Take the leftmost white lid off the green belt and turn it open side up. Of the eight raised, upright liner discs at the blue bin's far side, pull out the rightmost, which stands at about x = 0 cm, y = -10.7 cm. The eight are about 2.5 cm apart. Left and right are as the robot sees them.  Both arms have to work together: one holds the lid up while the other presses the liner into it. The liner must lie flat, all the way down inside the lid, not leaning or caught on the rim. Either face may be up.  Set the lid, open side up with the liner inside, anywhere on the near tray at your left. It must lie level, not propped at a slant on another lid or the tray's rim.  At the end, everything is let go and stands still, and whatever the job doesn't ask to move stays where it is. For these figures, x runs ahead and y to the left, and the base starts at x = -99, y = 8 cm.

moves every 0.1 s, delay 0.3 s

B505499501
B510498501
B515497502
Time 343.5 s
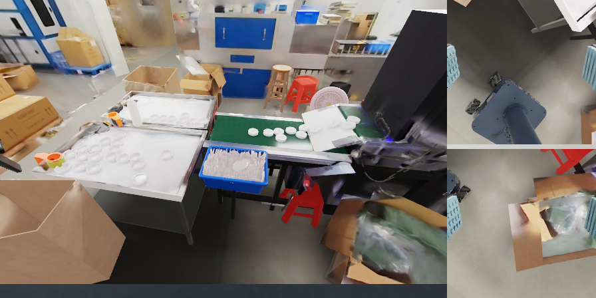C541 R622582310500596528575482563086 L376580313502595532575477563086 E500541

B518496503
B518495503
B518495503
B518495503
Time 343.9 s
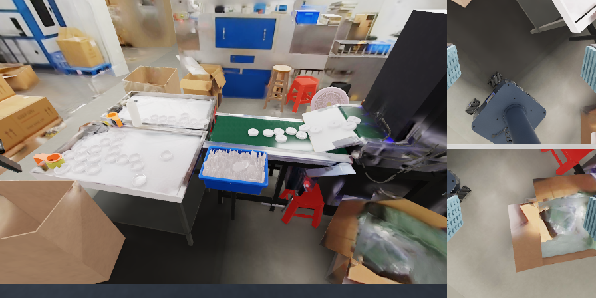C541 R622582310500596528575482563085 L376580313502595532575477563085 E500541

B518495503
B519495503
B519495503
B519495503
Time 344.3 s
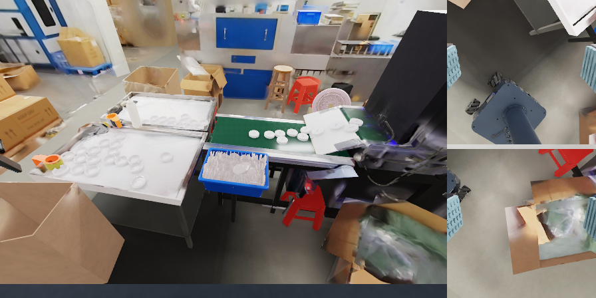C541 R622582310500596528575481563085 L376580313502595532575477563085 E500541

B519495503
B518495504
B518495504
B518495503
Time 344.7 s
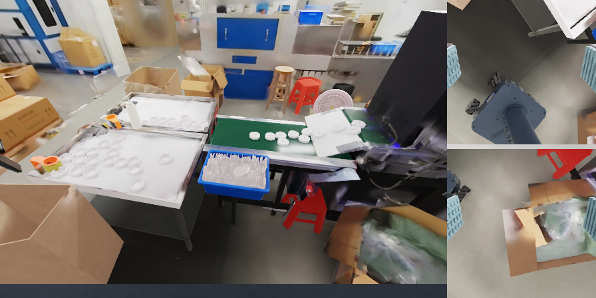C541 R622582310500596528575481563085 L376580313502595532575477563085 E500541

B518495503
B519495503
B519495503
B519495504
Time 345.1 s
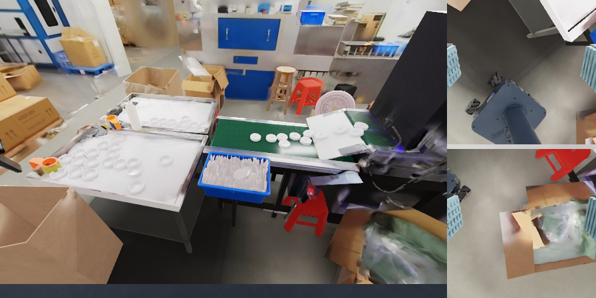C541 R622582310500596528575481563085 L376580313502595532575477563085 E500541

B519495504
B518495503
B518495503
B518495503
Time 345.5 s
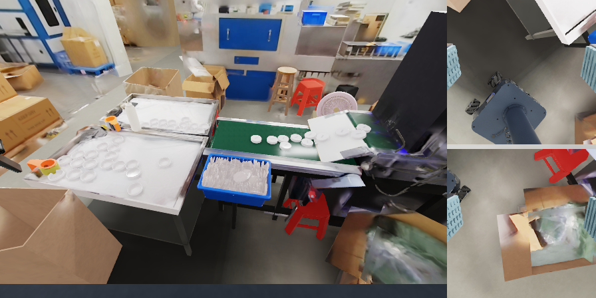C541 R622582310500596528575481563085 L376580313502595532575477563085 E500541

B518495503
B519495504
B519495504
B519495503
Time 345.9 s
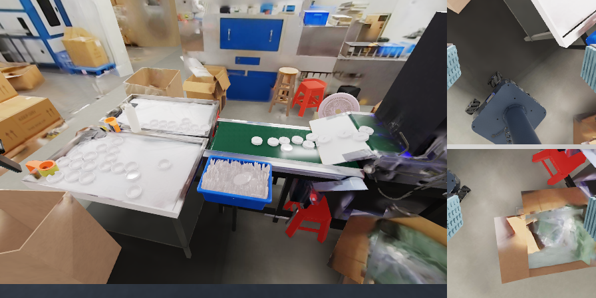C541 R622582310500596528575481563085 L376580313502595532575477563085 E500541

B519495503
B518495503
B518495503
B518495503
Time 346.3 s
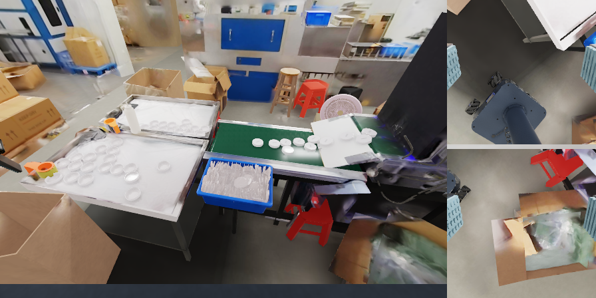C541 R622582310500596528575481563085 L376580313502595532575477563085 E500541

B518495503
B519495504
B519495504
B519495503
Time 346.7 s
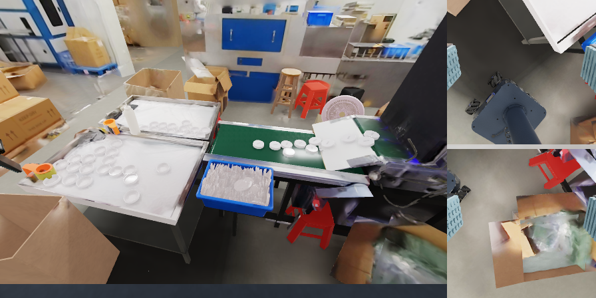C541 R622582310500596528575481563085 L376580313502595532575477563085 E500541

B518495503
B518495503
B518495503
B518495504
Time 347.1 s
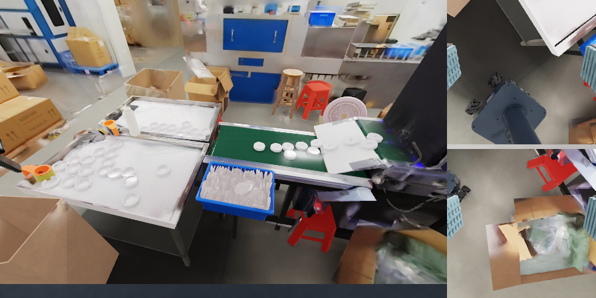C541 R622582310500596528575481563085 L376580313502595532575477563085 E500541

B519495503
B519495503
B519495503
B518495504
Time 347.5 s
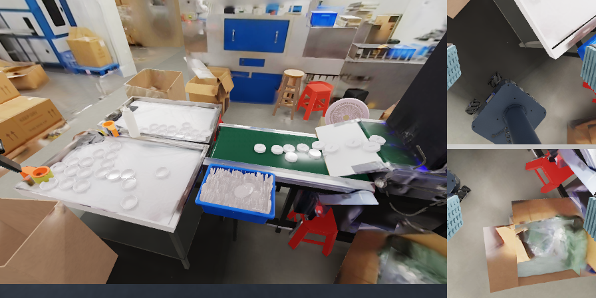C541 R622582310500596528575481563085 L376580313502595532575477563085 E500541

B518495504
B518495503
B518495503
B519495503
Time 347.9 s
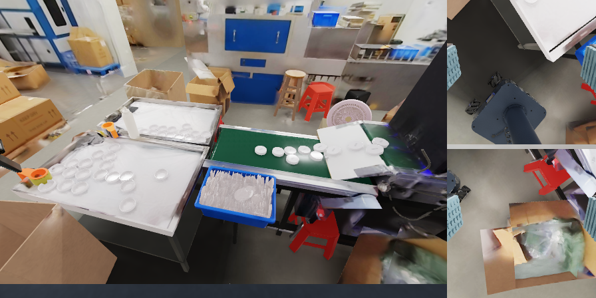C541 R622582310500596528575481563085 L376580313502595532575477563085 E500541

B519495503
B519495504
B518495503
B518495503
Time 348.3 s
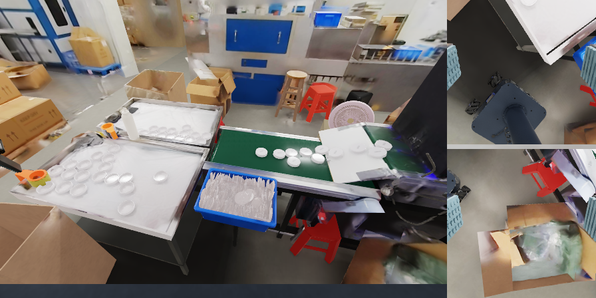C541 R622582310500596528575481563085 L376580313502595532575477563085 E500541

B518495504
B518495503
B519495503
B519495504
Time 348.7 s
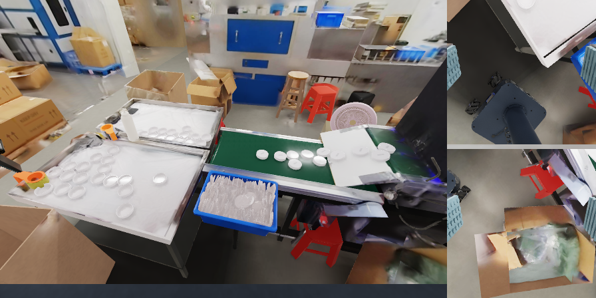C541 R622582310500596528575481563085 L376580313502595532575477563085 E500541

B519495503
B518495503
B518495503
B518495503
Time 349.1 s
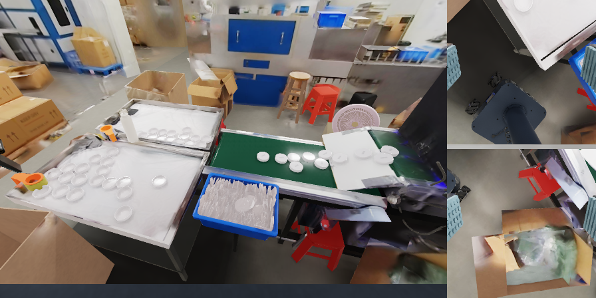C541 R622582310500596528575481563085 L376580313502595532575477563085 E500541

B518495504
B518495504
B519495503
B519495503
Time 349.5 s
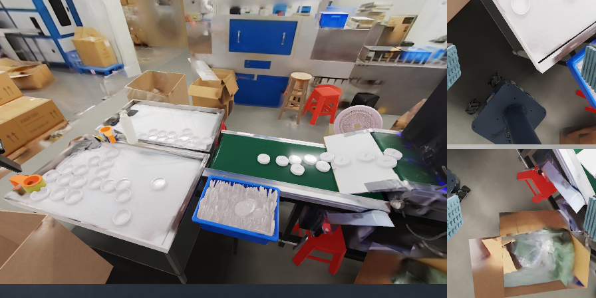C541 R622582310500596528575481563085 L376580313502595532575477563085 E500541

B519495503
B518495503
B518495504
B518495503
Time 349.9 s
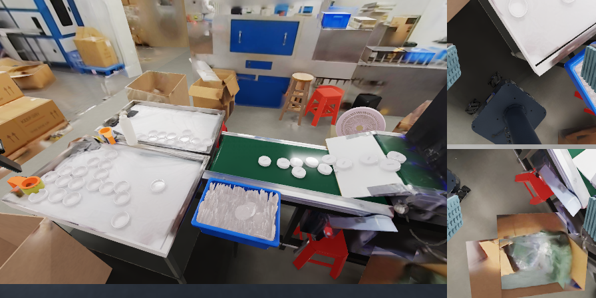C541 R622582310500596528575481563085 L376580313502595532575477563085 E500541

B518495503
B519495503
B519495503
B519495503
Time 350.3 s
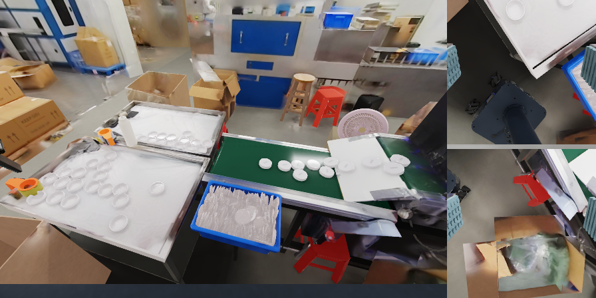C541 R622582310500596528575481563085 L376580313502595532575477563085 E500541

B518494504
B518494504
B518495503
B518495503
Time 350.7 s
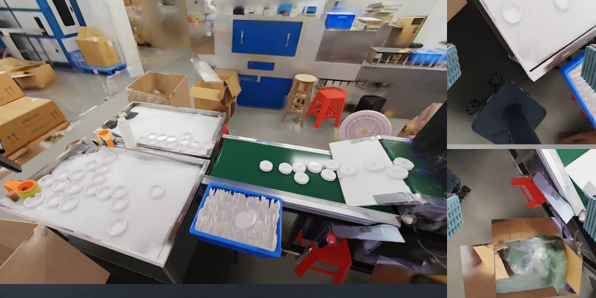C541 R622582310500596528575481563085 L376580313502595532575477563085 E500541

B518495503
B518495503
B519495503
B519495503
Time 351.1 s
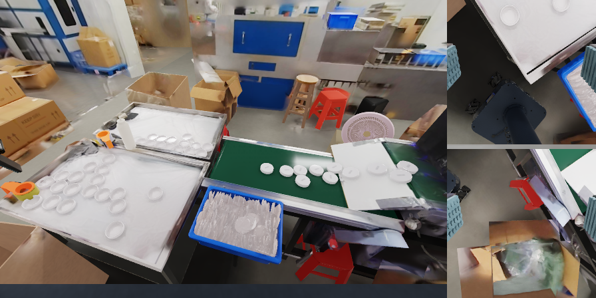C541 R622582310500596528575481563085 L376580313502595532575477563085 E500541

B519495504
B519495504
B518495503
B518495503
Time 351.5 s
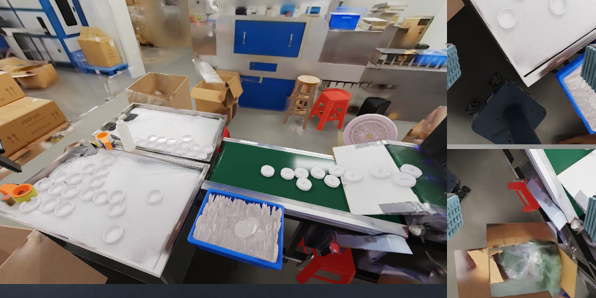C541 R622582310500596528575481563085 L376580313502595532575477563085 E500541

B518495503
B518495503
B518495503
B518495504
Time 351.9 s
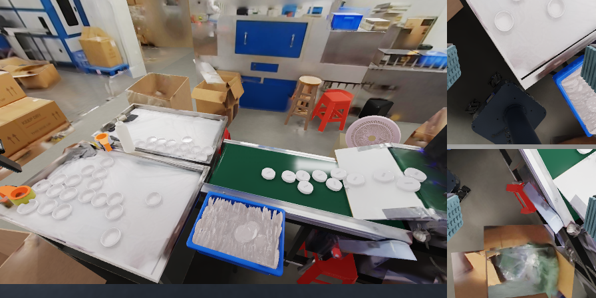C541 R622582310500596528575481563085 L376580313502595532575477563085 E500541

B518495504
B519495503
B519495503
B519495503
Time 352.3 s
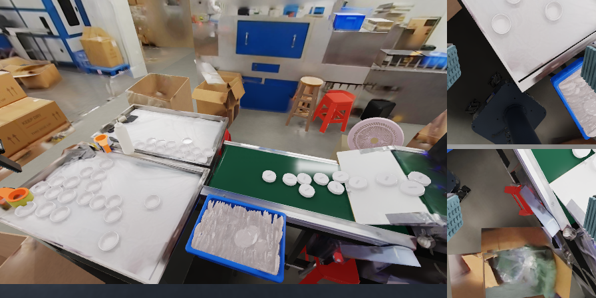C541 R622582310500596528575481563085 L376580313502595532575477563085 E500541

B518495503
B518495504
B518495504
B518495503
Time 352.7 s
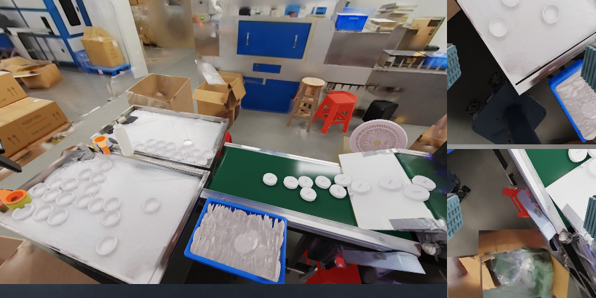C541 R622582310500596528575481563085 L376580313502595532575477563085 E500541

B518494503
B518494503
B519495503
B519495503
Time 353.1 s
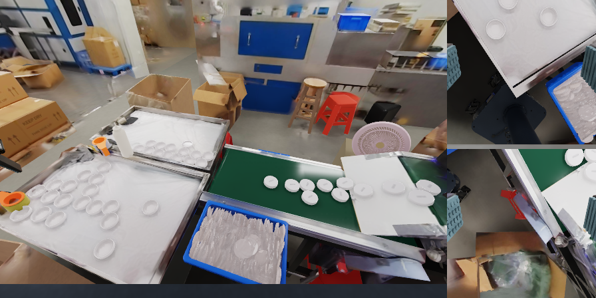C541 R622582310500596528575481563085 L376580313502595532575477563085 E500541

B519495503
B519495504
B518495504
B518495503
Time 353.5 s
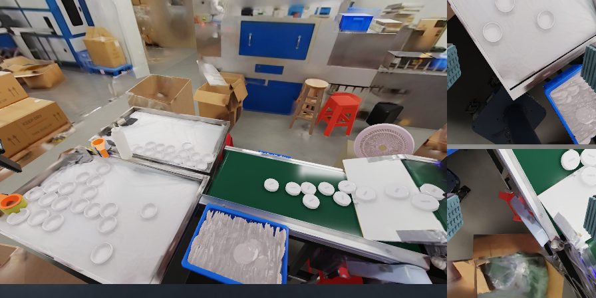C541 R622582310500596528575481563085 L376580313502595532575477563085 E500541

B518495503
B518495503
B518495503
B518495504
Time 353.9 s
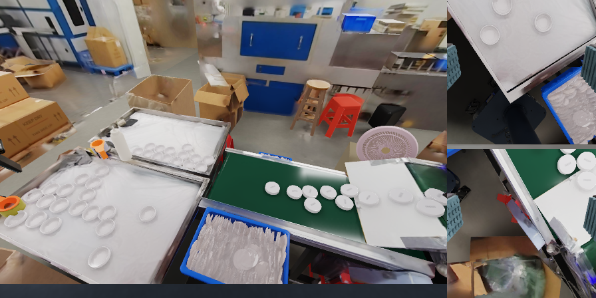C541 R622582310500596528575481563085 L376580313502595532575477563085 E500541

B518495504
B518495503
B519495503
B519495503
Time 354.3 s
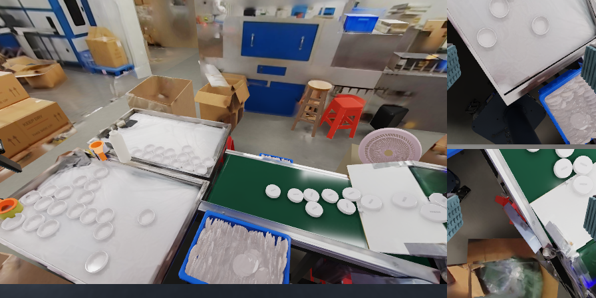C541 R622582310500596528575481563085 L376580313502595532575477563085 E500541

B519495503
B518495503
B518494503
B518494504
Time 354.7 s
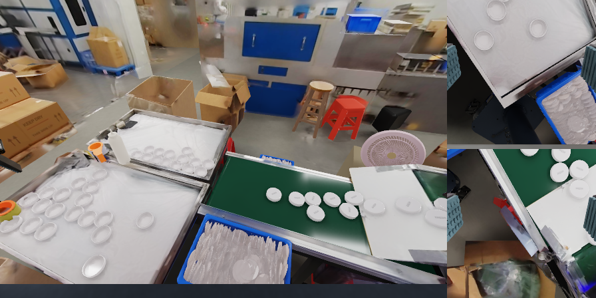C541 R622582310500596528575481563085 L376580313502595532575477563085 E500541

B513496503
B509497502
hold
hold
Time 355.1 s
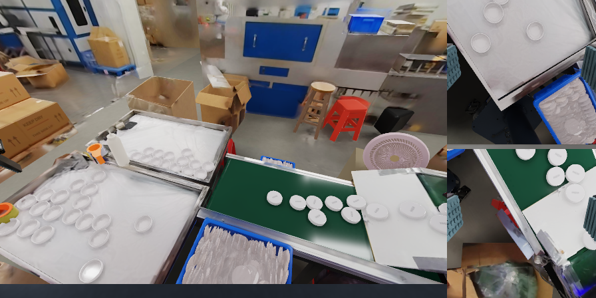C541 R622582310500596528575481563085 L376580313502595532575477563085 E500541

hold
hold
hold
R495511507500500501500 L511508503497497497500
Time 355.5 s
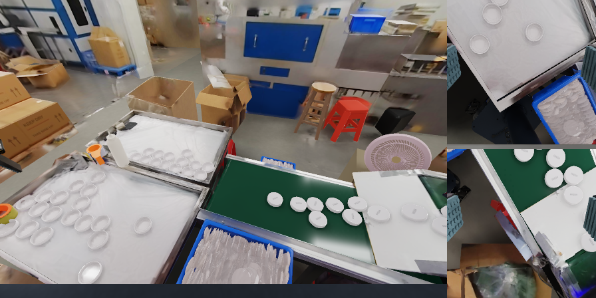C541 R622582310500596528575481563085 L376580313502595532575477563085 E500541

R490522515501499503500 L522516505494493493500
R484538524502498505500 L536527509491490488500
R479549531502498505500 L547535512488487485500
R478553532501498506500 L551538513486486484500
R478554532501498506500 L551538513486486484500
R478554533502498506500 L551538512487486484500
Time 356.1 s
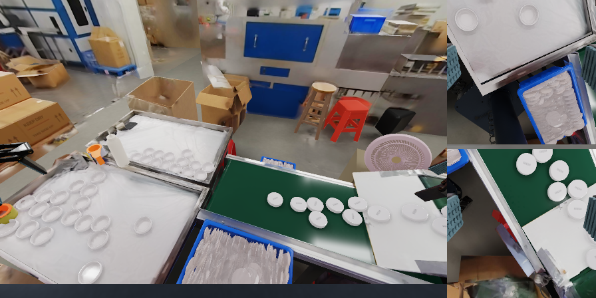C541 R615595320493595532575484564085 L390591317513597521560475576085 E500541

R477554532502498506500 L551537512487486484500
R477554532502498506500 L551537512487485484500
R477554532501498506500 L551537513487485484500
R477554532501498506500 L551537513487486484500
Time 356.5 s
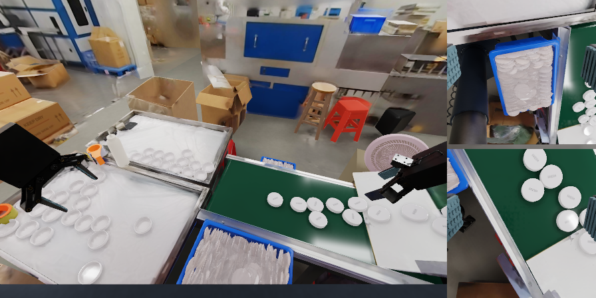C541 R606617334484592535574488566085 L412606322534594507535480592085 E500541

R476554532502497506500 L551538512486486483500
R476555532502497506500 L551537512486485483500
R476555532501498506500 L551537513486485484500
R475554531501498506500 L551537513487485484500
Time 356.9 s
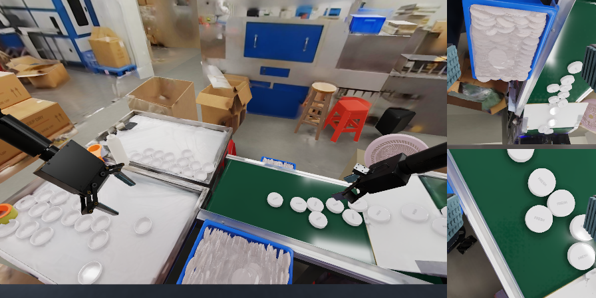C541 R596639349475589537573492568085 L434622328555584500510494599085 E500541

R475554531502497506500 L551537512487485484500
R475554532502497506500 L551537513486485484500
R474554532502498506500 L551537513486485484500
R474553532502498506500 L551537512486485483500
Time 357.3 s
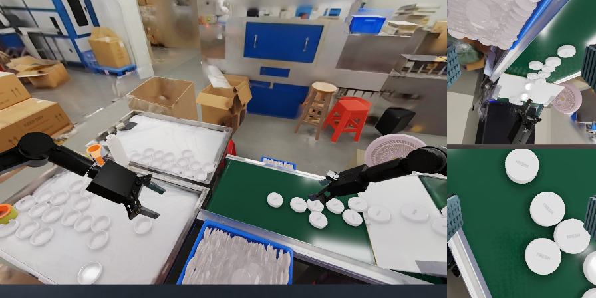C541 R588661364466586539571495571085 L455637333573568499488513598085 E500541

R474553532501498507500 L551537512487484483500
R478542525501499506500 L541529509489487487500
R483531517500500504500 L531522506491491491500
R491516508 L516511504496496495500
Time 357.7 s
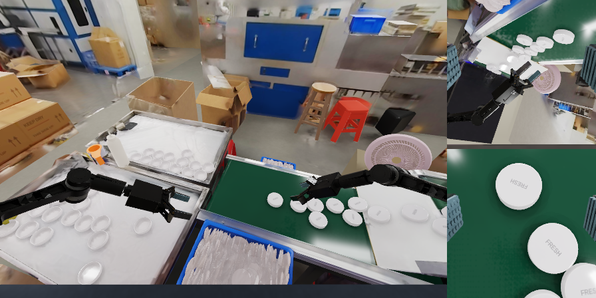C541 R579683378458581541568498573085 L476652339587549507473537589085 E500541

R496504502 L505503500
hold
hold
hold
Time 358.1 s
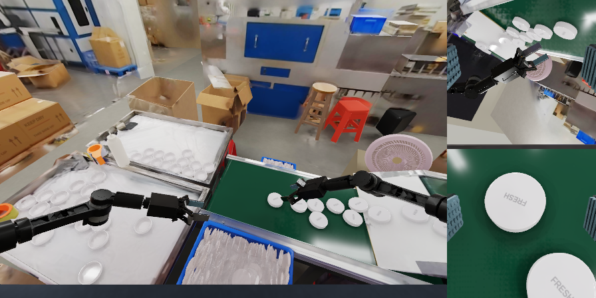C541 R575691383455579541568500573085 L485658341590542509470546584085 E500541

R498506500
R496512500
R493521500
R492527501
R489528501500500501500
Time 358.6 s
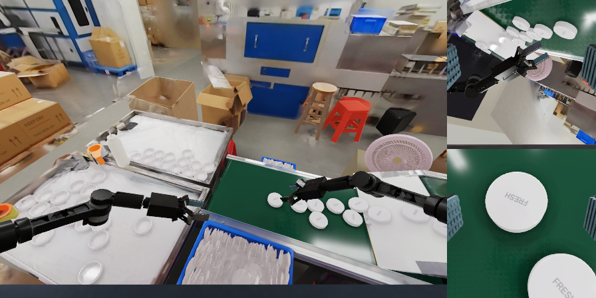C541 R574693383455579541568500573085 L485658341590542510470546584085 E500541

R488527502
R489521503
R489515504
R489511507
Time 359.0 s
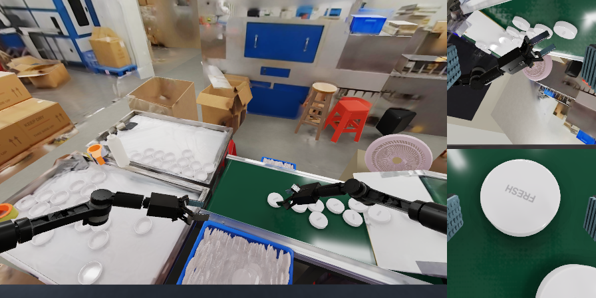C541 R570704384455579541568500574085 L485658341590542510470546584085 E500541

R489509508
R491506507
R493504505
R496502502500500500483
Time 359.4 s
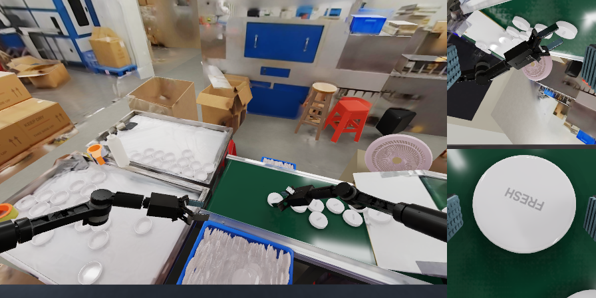C541 R567709387455579541568500573085 L485658341590542510470546584085 E500541

R498501500500500500483
R499501500501500500487
R500500500500500500490
R500500500500500500490
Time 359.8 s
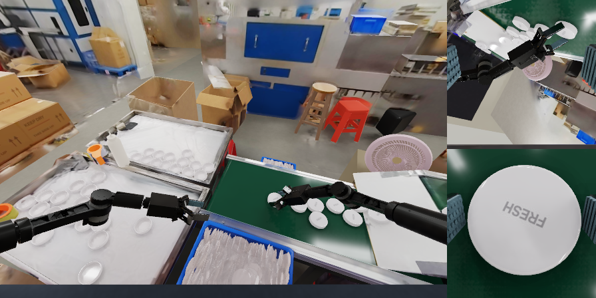C541 R565710388455579542568500573080 L485658341590542510470546584085 E500541

R500500500500499500490
hold
hold
hold
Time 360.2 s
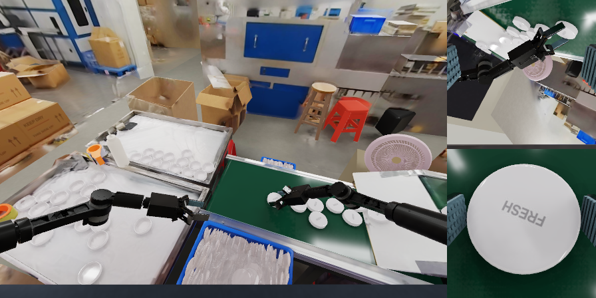C541 R565710388454579542568501573080 L485658341590542510470546584085 E500541

hold
R499491499
R500482498
R498470496499501501490
R496460494498502502490
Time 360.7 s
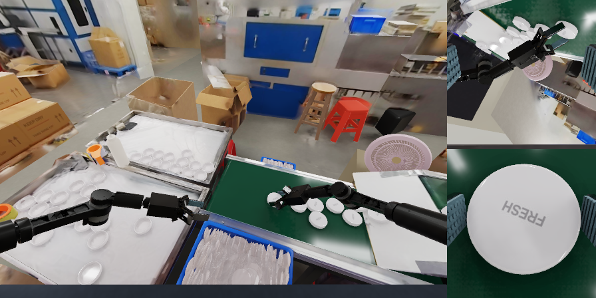C541 R564710387454579541567501574080 L485658341590542510470546584085 E500541

R485462487493505505490
R475469479488508509490
R463472471483510513490 L501500500
R457473467480513515490
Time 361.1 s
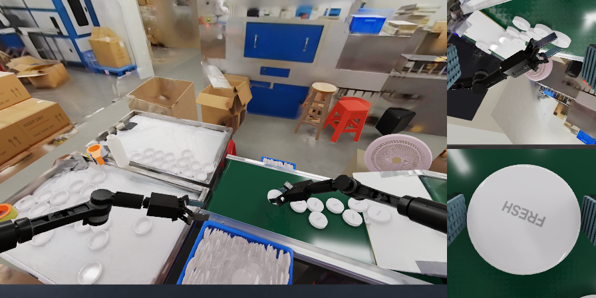C541 R561696384452579539571509570080 L485658341590542510470546584085 E500541

R453474464479514516490 L503500501
R452476463478514516490 L505500502
R451478464478515517490 L508500503
R451478464478515517490 L511500504
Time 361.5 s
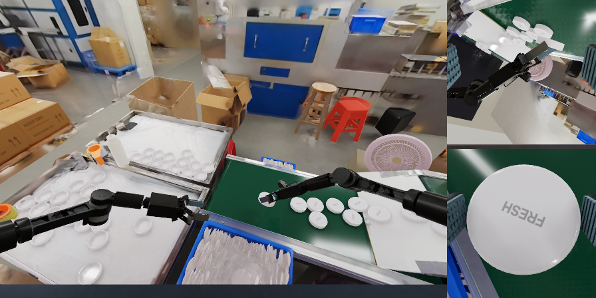C541 R543685371441577527577542548080 L485658341590542510470546584085 E500541

R452477465478515517490 L513500504
R452477467478515517490 L514500504
R455476473478515518490 L515500505
R456475479477515518490 L515500505
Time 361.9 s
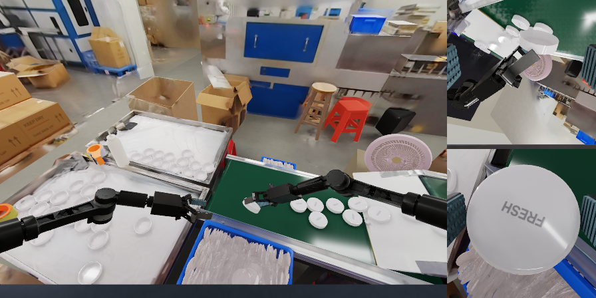C541 R522674356428567518569571512080 L489658342590542510470546584085 E500541

R467480488482512514490 L513500504
R476485494487508510490 L509500503
R488492498493504505490 L505500501
R497498499
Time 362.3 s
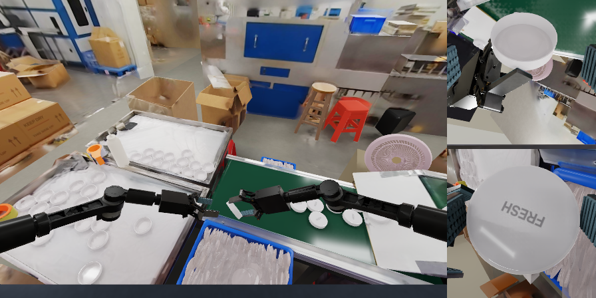C541 R504664348416553516548584476080 L495658344590542510470546584085 E500541

R500500500
hold
L502501500
L505502501
